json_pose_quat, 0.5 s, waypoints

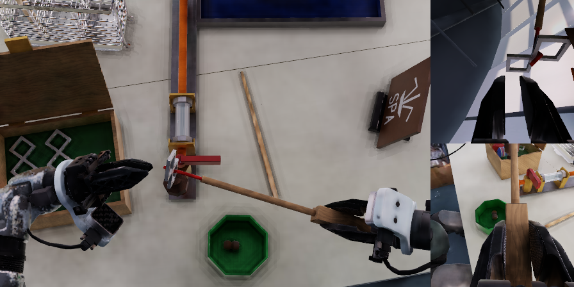R 203 -169 158, 36 84 -40, 92 -39 1, 20. L 285 67 225, -8 -93 36, 62 -33 -71, 15. Camera 72 8 930, 32 -5 -95, -16 -99 0
{"right": {"position": [0.203, -0.169, 0.158], "rotation": [0.300, -0.697, -0.466, -0.456], "gripper": 0.020}, "left": {"position": [0.285, 0.067, 0.225], "rotation": [0.250, 0.218, 0.520, -0.787], "gripper": 0.015}}

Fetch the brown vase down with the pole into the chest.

{"right": {"gripper": 0.000}, "left": {"position": [0.281, 0.039, 0.238], "rotation": [0.254, 0.216, 0.510, -0.793], "gripper": 0.016}}
